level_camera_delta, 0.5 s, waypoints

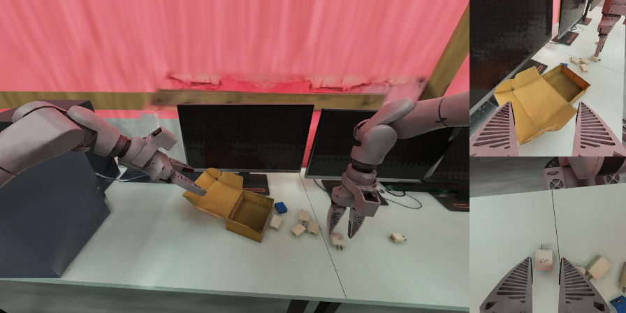R 351 546 394, -2 99 -13, -98 0 18, 54. L -125 411 490, 63 71 32, 45 0 -89, 119. Base. Camera 607, 0 54 84, 100 -1 0

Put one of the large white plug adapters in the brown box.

R506523502500501501501 B500500500
